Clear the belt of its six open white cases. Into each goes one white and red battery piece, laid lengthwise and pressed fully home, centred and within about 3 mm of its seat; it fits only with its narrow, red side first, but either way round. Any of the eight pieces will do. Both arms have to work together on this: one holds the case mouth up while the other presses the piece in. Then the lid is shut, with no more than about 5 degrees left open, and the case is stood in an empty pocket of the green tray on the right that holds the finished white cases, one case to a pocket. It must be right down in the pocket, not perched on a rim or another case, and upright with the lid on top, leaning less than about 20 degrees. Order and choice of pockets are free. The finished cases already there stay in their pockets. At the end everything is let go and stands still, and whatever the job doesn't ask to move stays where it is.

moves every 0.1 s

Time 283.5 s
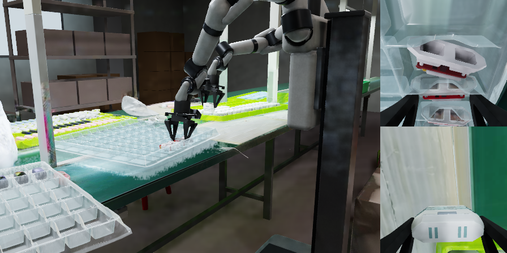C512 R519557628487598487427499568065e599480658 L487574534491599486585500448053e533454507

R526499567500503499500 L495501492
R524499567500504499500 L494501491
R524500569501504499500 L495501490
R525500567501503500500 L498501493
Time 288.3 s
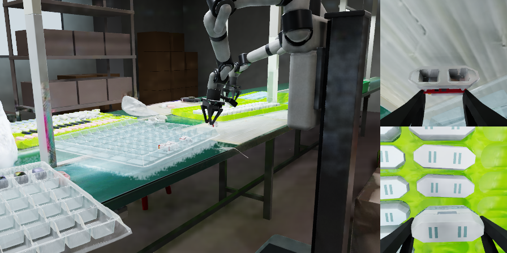C512 R553564723487598488434500575064e616479666 L517570591484599494538500407039e523458532

L502519502
L501509502
L500503501
L499500501500500501538
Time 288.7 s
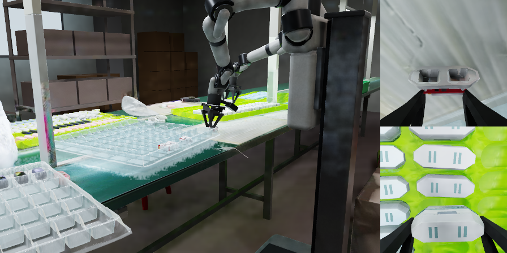C512 R553564723487598488434500575064e616479666 L517574591485599493537500407039e522461534

L499500501500500501538
L499500501500500501529
L499500501500500501510
hold
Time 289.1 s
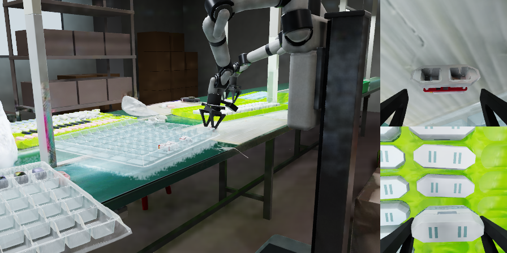C512 R553564723487598488434500575064e616479666 L517574591484599494538500407075e522461534

hold
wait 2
L505494503
L510488505
L515485506
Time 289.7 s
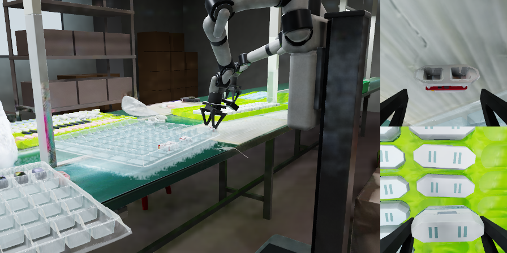C512 R553564723487598488434500575064e616479666 L518573592483598494538501407075e522460535

L515483507
L508489504
L503494503
L501497500
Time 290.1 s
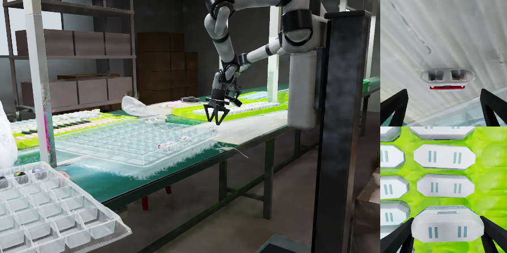C512 R553564723487598488434500575064e616479666 L522569593483598494537501407075e522458535

L501497500
L500497500
L500498500
hold
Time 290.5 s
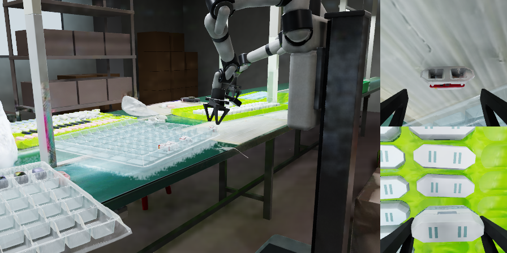C512 R553564723487598488434500575064e616479666 L521568593483598493538500407075e522459537

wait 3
R501503499 L501504500497500509500
R502505498 L502508499493499518500
R502508498 L509512500490501521500
R502510499 L511513501490501521500
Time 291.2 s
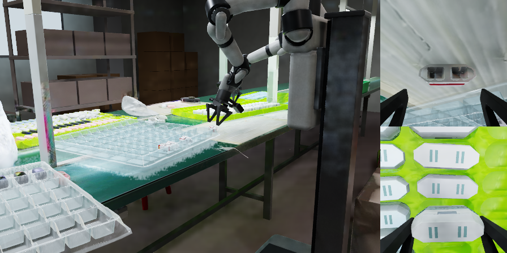C512 R553566722487598488434500575064e616480666 L521569593464592485540501409075e522462547

R501511500 L507514501492500517500
R500512500 L505514501494501512500
R499511500 L503513500497501506500
R498511499 L501513498
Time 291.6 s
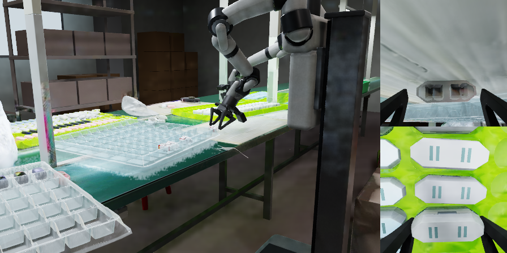C512 R554571722487598488434500575064e615483666 L523574594449583477541500409075e525470562

R498506499 L500509498
R499503499 L499505498
R499503498501499500514 L499503498500501501460
R499503499501500500508 L499502499500501501460
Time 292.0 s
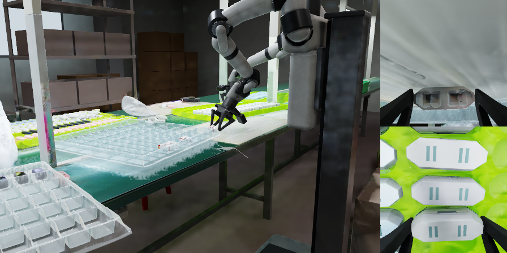C512 R553571723487598489434500575066e615483666 L523575593449583477541500409063e525472562

R501503499500500500505 L499502498500501501460
R502504497 L499502498500500500460
R502504497 L499502499500500500460
R501503497 L500502499500500500460
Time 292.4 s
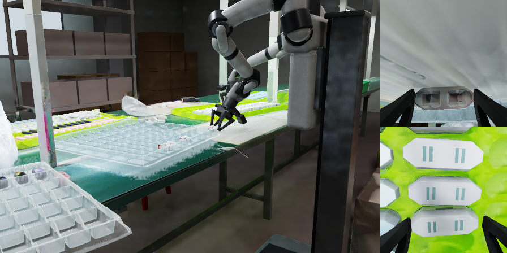C512 R553571723486598490434498575072e615483666 L523575593448582477541500409060e525472562

R502497497 L500502499
R502490498 L500502499
R501484499 L500493499
R499479503 L500484499
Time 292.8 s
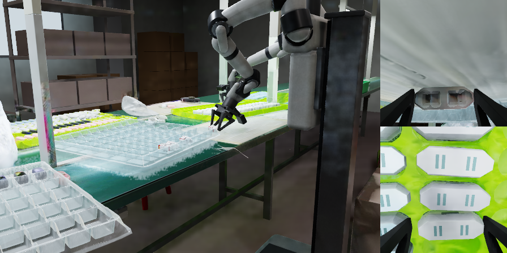C512 R553570720487598488433501574071e616482666 L523574594448582478540500408060e525471561

R500482506 L499471499501500499490
R500488506 L496464499502498497490
R498493504501501501471 L493470500507495491490
R496493503501501501471 L492478501511494486490
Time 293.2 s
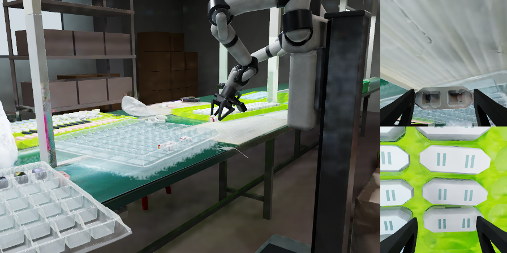C512 R553568721488599488433501574050e617481666 L523564594456588482542502409060e524461552

R496497503501501501483 L489485495513492483490e496478439
R496502504 L488486495514491482490
R496505504 L488484499516491482490
R496508503 L489484498516491481490
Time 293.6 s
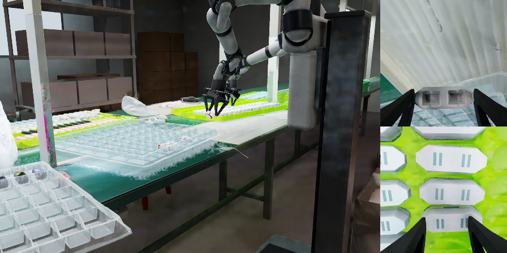C512 R553568721488598488434501575042e616481666 L520559593478597495551507414060e524455532

R497507502 L490486497515491481490
R498506502 L491488495515492480490
R498494501 L491488497515492480490
R498482501 L487488496515491481490
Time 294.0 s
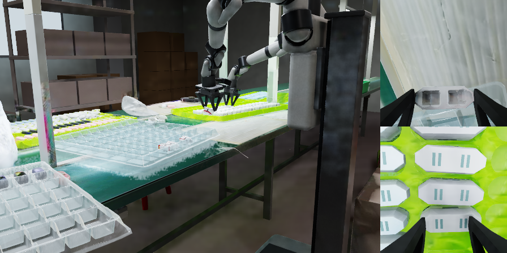C512 R553568721488599488433501574043e615481666 L518554593505599515561509422060e528453515

R484480492499506505508 L490488496514491481490
R470480486496513510508 L492488496514492481490
R456483480495517514506 L491487496514492481490
R453488476495518515500 L491487497514492480490
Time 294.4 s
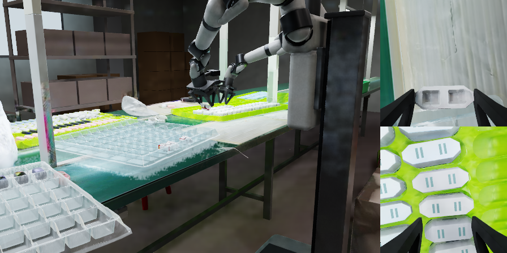C512 R541564712473595484447499585050e617480667 L514549593530587540573506432060e531455506

R452492474494519515500 L491487497514492480490
R452495471493519515500 L492487497515493481490
R452496471493519515500 L495492497509496489490
R449494469493518515500 L498498497503499496490
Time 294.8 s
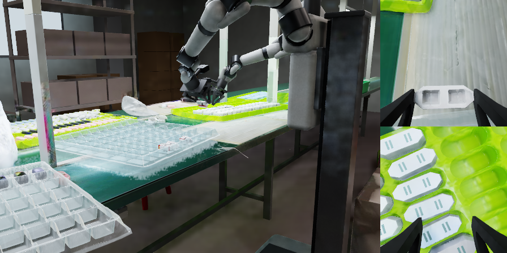C512 R523564700451586485472501596050e616485666 L511546591542573555579500439060e531458504

R449494470492519515500 L500497501
R451496470492519515500 L500496503
R451497468492519515500 L500495503
R452497468492519514500 L500495502
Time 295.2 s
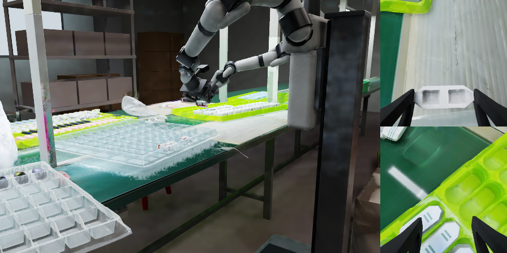C512 R506563690433574491495507600050e613494664 L511546591543572555579500438060e531458504

R451496468492519514500 L500497501
R450495468492519515500
R450494467491519516500
R450495467491519515500
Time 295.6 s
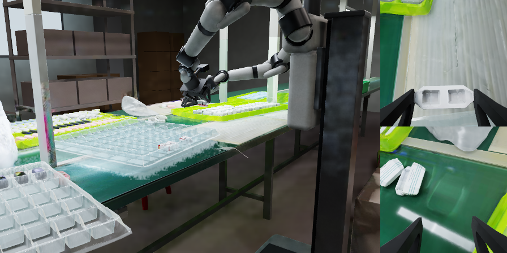C512 R487563676419559503518519596050e605508657 L511545592543572555579500438060e531458504

R451495469491519515500
R453496470492519514500
R464503477494514511500
R475510484496509508500
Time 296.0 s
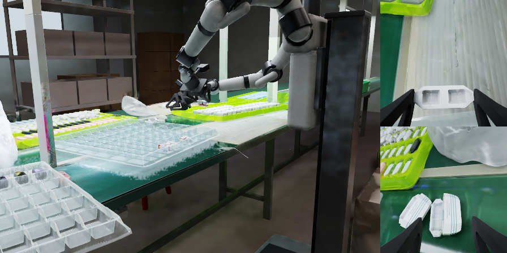C512 R470563663412544517535535587050e592517642 L511545592543572555578500438060e531458504

R489507497498505504500
R497502502
R498495505
R499494506
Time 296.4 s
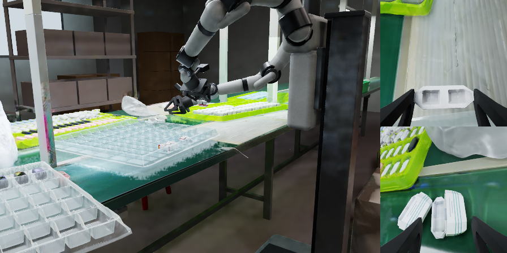C512 R468567662412543520537538585050e590518639 L511545592543572555579500438060e531458504

R498493505
R499494506
R499496505
R499496504
R499497502
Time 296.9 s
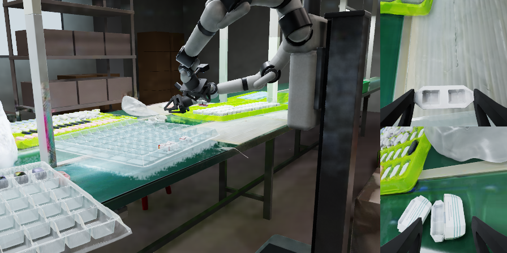C512 R467566663412542520538538585050e589518639 L511545592543572555579500438060e531458504

hold
hold
hold
R495508502
R489516503
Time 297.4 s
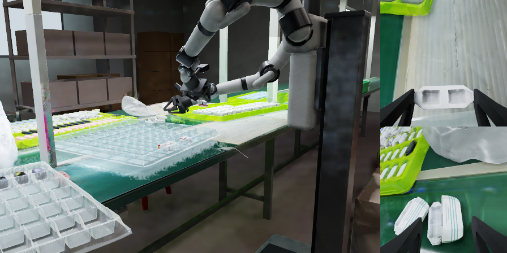C512 R467568664412542521538537585050e587517638 L511545592543572555579500438060e531458504

R490518500
R491512495
R493507496
R496508497
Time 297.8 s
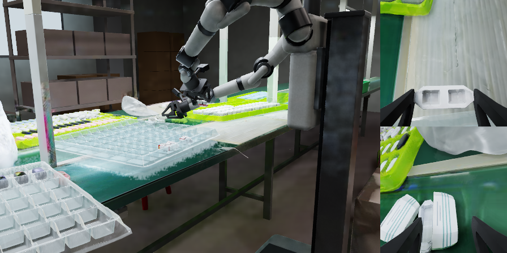C512 R464574665412542521538537585050e580513633 L511545592543572555579500438060e531458504

R498505497
R499502496
R499499498500499500460
R499499499501499500460
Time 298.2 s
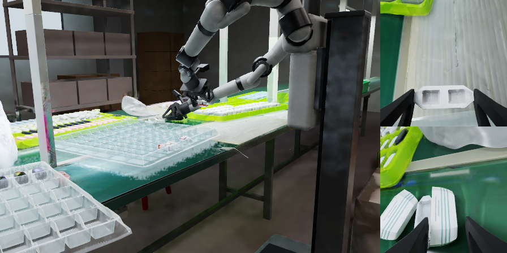C512 R464575664412543521538537585031e579512632 L511545592543572555579500438060e531458504

R499498500500500500463
R499500499500500500476
R500500500500500500476
R499499499500500500476
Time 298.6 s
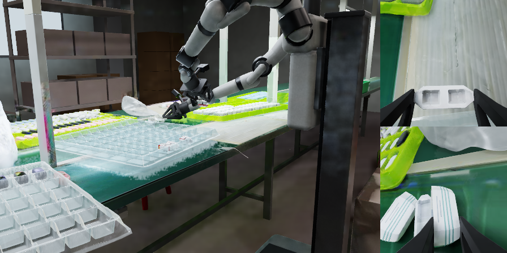C512 R464575664412542521538537585025e579512632 L511545592543572555579500438060e531458504

R500493500
R501486501
R501472504
R504467508
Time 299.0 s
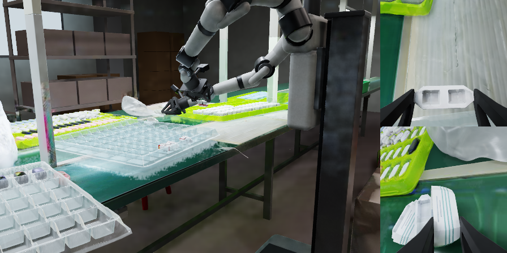C512 R463568662411542520537538585025e582513635 L511545592543572555579500438060e531458504

R512470499501498500490
R519477490501496500490
R534492478500493499490
R545506469500491497490
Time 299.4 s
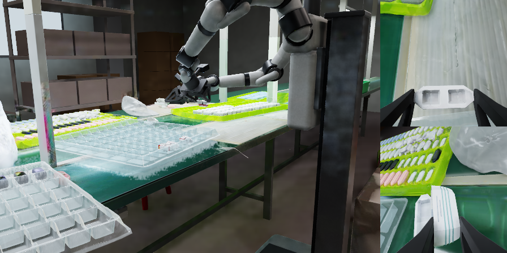C512 R467554656409539514530538588025e593516644 L511545592543572555579500438060e531458504

R552515465500489496490
R551512465500489497490
R543513471500491498490
R536517475500493498490
